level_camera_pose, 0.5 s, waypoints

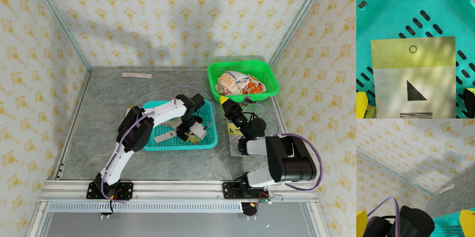R 201 639 455, -59 -21 78, 27 86 43, 92. L 75 834 388, 25 95 -17, -64 3 -77, 89. Camera 855, 0 87 50, 100 0 0
R550660364441479578527586543092 L519709347525595483436503423089

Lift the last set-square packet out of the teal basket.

L519709347525595483436503423068
